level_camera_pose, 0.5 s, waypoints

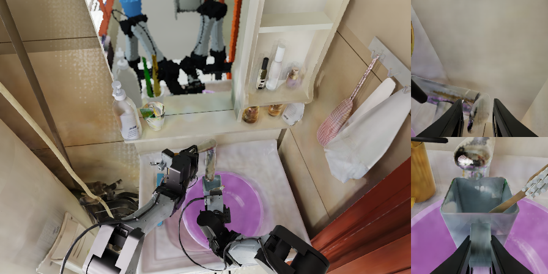R 35 877 391, -4 37 93, 99 -9 8, 18. L -40 777 537, 23 28 93, 7 -96 27, 31. Camera 958, 0 79 61, 100 0 0
R509719348496537593599491508018 L490694384523528593507404527031

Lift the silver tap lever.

R509719348496537593599491508000 L490691385523528593507404527030
